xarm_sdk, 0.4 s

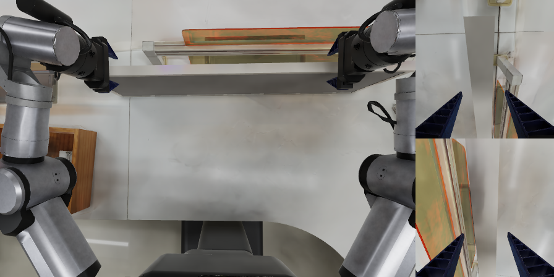R 542 -311 305, 12 1 -99, -99 -1 -12, 72. L 537 293 312, 13 -5 -99, 99 2 13, 71. Camera 304 3 1011, 6 4 -100, 0 -100 -4
right.set_servo_cartesian([541.9, -310.7, 305.3, -172.9, 0.3, -89.6])
right.set_gripper_position(588)
left.set_servo_cartesian([536.9, 293.3, 311.7, 172.5, 2.9, 90.6])
left.set_gripper_position(584)

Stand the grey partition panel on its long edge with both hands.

right.set_servo_cartesian([511.5, -310.0, 368.4, -168.2, 0.6, -89.5])
right.set_gripper_position(592)
left.set_servo_cartesian([504.5, 293.4, 374.9, 167.7, 3.1, 90.6])
left.set_gripper_position(596)
